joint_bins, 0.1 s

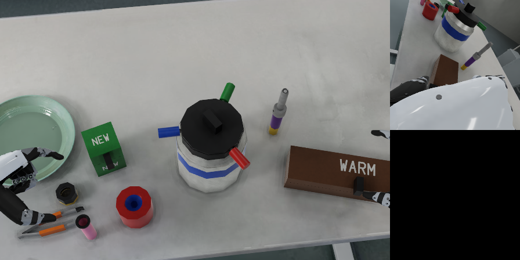R joints -5 -38 62 84 -104 -31 18, 392 -265 124, 42 80 -42, 83 -15 54, 95, tips -28 93 193, -25 203 201, -38 125 157, -59 130 148, -79 136 140. L joints -56 61 10 -80 50 2 -27, 385 265 146, -13 -83 -54, 99 -10 -9, 93, tips 8 87 193, 4 212 193, 23 127 151, 45 133 145, 66 138 140. Camera 82 64 888, 47 -4 -88, -8 -100 0

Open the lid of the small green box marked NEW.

128 128 128 128 128 128 128 255 128 128 128 128 128 128 128 128 128 128 128 128 128 128 128 135 127 120 126 129 134 132 255 128 128 128 128 128 128 128 128 128 128 128 128 128 128 128
